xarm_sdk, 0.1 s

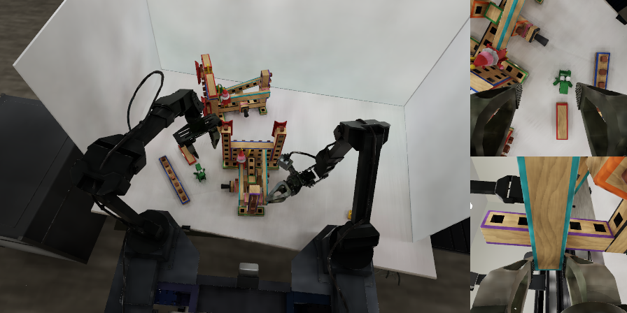R 147 -59 128, -54 84 -5, 11 1 -99, 31. L 268 155 216, -18 -20 -96, -59 81 -5, 57. Camera -197 31 996, 50 3 -87, 7 -100 1
right.set_servo_cartesian([147.2, -59.1, 127.8, -93.0, -5.9, 33.0])
right.set_gripper_position(391)
left.set_servo_cartesian([267.8, 154.6, 216.4, -176.8, -15.1, -144.8])
left.set_gripper_position(712)

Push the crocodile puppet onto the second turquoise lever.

right.set_servo_cartesian([150.1, -57.6, 129.4, -93.2, -7.3, 32.5])
right.set_gripper_position(0)
left.set_servo_cartesian([276.2, 171.7, 216.5, -177.9, -14.9, -147.5])
left.set_gripper_position(703)
